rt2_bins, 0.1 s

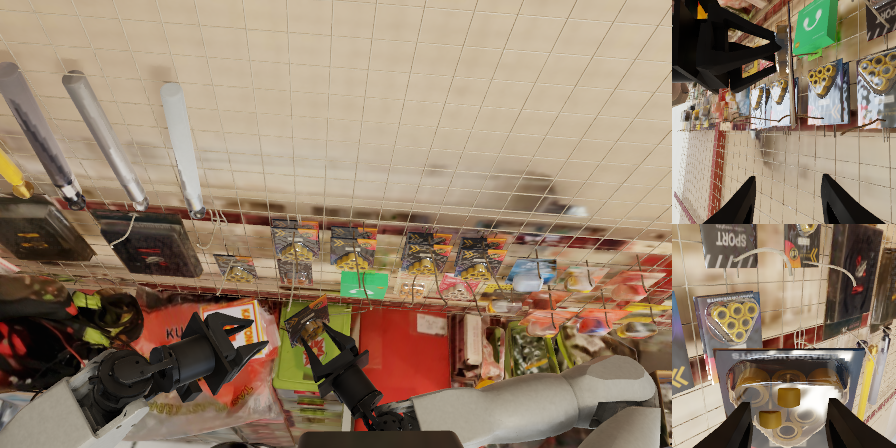R 381 83 488, 81 59 -8, -59 81 0, 42. L 338 173 620, 48 -69 -54, 82 58 0, 40. Camera 79 53 1434, 49 -1 -87, 0 -100 1

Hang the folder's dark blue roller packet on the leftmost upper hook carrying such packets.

0 129 129 130 129 126 126 211 128 128 128 129 128 127 141
